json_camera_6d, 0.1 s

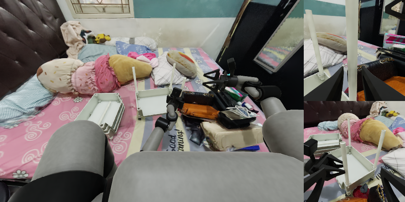R 290 -118 551, -91 -17 37, 39 -66 64, 89. L 177 -50 629, 54 -67 51, 84 39 -37, 30. Base. Camera 644, 0 -69 -72
{"right": {"position": [0.290, -0.118, 0.551], "rotation": [-0.137, -0.731, -0.669, 0.385, -0.661, 0.644], "gripper": 0.089}, "left": {"position": [0.177, -0.050, 0.629], "rotation": [-0.045, -0.629, -0.776, 0.842, 0.394, -0.368], "gripper": 0.030}, "base": [0.000, 0.000, 0.000]}

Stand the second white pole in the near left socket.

{"right": {"position": [0.290, -0.117, 0.551], "rotation": [-0.138, -0.730, -0.670, 0.384, -0.663, 0.643], "gripper": 0.089}, "left": {"position": [0.176, -0.051, 0.627], "rotation": [-0.046, -0.625, -0.779, 0.843, 0.394, -0.366], "gripper": 0.030}, "base": [0.000, 0.000, 0.000]}
